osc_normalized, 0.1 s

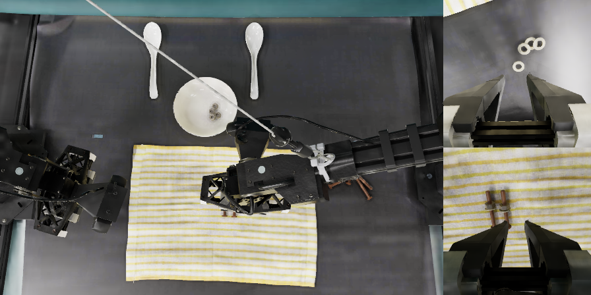R -56 -27 57, 0 1 -100, -9 -100 -1, 17. L -52 285 35, -1 -1 -100, -96 26 0, 24. Camera -162 6 797, 27 1 -96, 2 -100 -1

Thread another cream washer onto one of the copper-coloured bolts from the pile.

[0.010, -0.078, 0.021, 0.000, 0.000, -0.098, 0.40, 0.000, 0.000, 0.000, 0.000, 0.000, 0.000, 0.18]
